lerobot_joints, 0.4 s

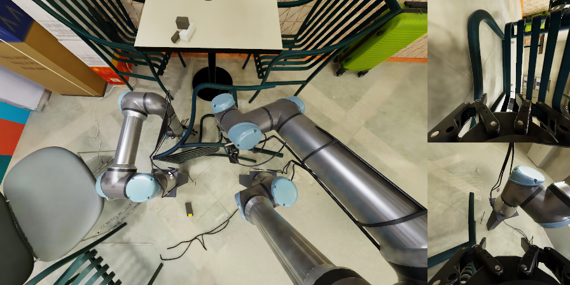R joints 114 -103 125 -80 -98 -46, 155 -128 652, -43 -34 -84, -88 36 31, 88. L joints 88 0 96 -163 -153 -159, 428 184 122, -20 -89 -42, -3 -42 91, 75. Camera 76 -3 1250, 23 1 -97, 2 -100 -1
{"right_j1.pos": 114.0, "right_j2.pos": -102.7, "right_j3.pos": 125.1, "right_j4.pos": -79.9, "right_j5.pos": -97.9, "right_j6.pos": -46.2, "right_grip.pos": 100, "left_j1.pos": 88.4, "left_j2.pos": 0.1, "left_j3.pos": 95.9, "left_j4.pos": -163.4, "left_j5.pos": -153.1, "left_j6.pos": -158.8, "left_grip.pos": 86}

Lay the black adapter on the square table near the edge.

{"right_j1.pos": 122.3, "right_j2.pos": -99.7, "right_j3.pos": 126.8, "right_j4.pos": -77.9, "right_j5.pos": -101.3, "right_j6.pos": -46.9, "right_grip.pos": 100, "left_j1.pos": 88.4, "left_j2.pos": 0.1, "left_j3.pos": 95.9, "left_j4.pos": -163.4, "left_j5.pos": -153.1, "left_j6.pos": -158.8, "left_grip.pos": 85}
